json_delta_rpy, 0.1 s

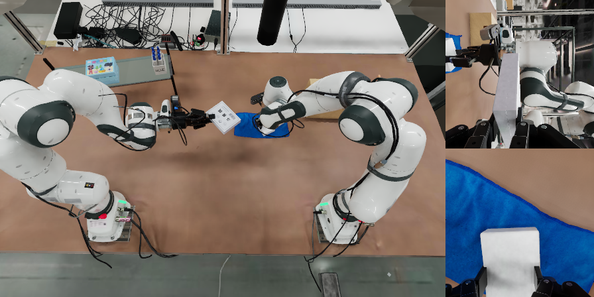R 434 -223 36, 0 -4 -100, 44 -90 4, 59. L 331 55 266, 9 -100 0, 0 0 100, 25. Camera -204 25 1159, 40 -2 -91, 1 -100 2

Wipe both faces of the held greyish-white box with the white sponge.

{"right": {"rotation": {"roll": 0.1, "pitch": 0.1, "yaw": -0.2}, "grip": 0.22}, "left": {"grip": 0.00}}
